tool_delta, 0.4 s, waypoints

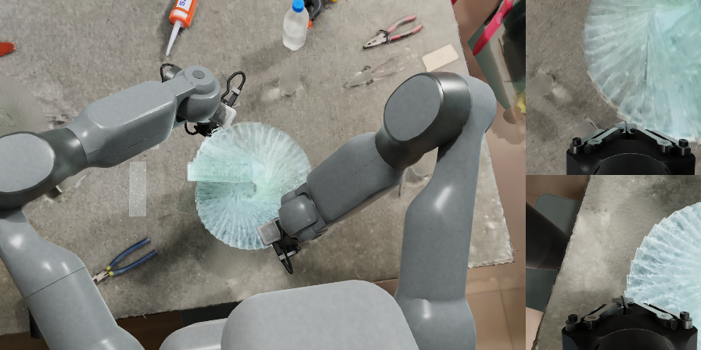R 34 1244 122, -14 98 -11, -44 4 90, 0. L -97 1149 397, 13 98 13, -51 18 -84, 0. Camera 1313, 0 97 23, 100 0 0

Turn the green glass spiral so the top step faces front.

R463507495502490480500 L494529497497497481500
